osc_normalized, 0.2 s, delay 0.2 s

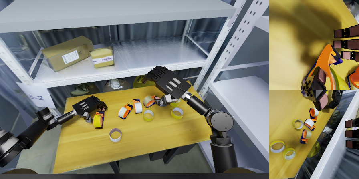R 583 -129 372, -1 91 -42, 100 -1 -5, 95, tips -33 88 164, 16 190 211, 12 214 185, 12 233 155. L 631 280 40, -25 -87 -42, -93 9 37, 68, tips -30 -95 158, 4 -176 183, -24 -194 157, -24 -205 122. Base. Camera 113 -3 932, 67 -1 -75, 0 -100 1

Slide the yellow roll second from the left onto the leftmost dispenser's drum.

[0.000, 0.000, 0.000, 0.000, 0.000, 0.000, -0.62, 0.000, 0.000, 0.000, 0.000, 0.000, 0.000, 0.000, 0.000, 0.000, 0.000, 0.000, 0.000, 0.000, 0.000, 0.000, 0.000, 0.000, 0.000, -0.29, 0.000, 0.000, 0.000, 0.000, 0.000, 0.000, -0.012, 0.018, -0.012, -0.013, 0.013, -0.008, 0.000, 0.000, 0.000]
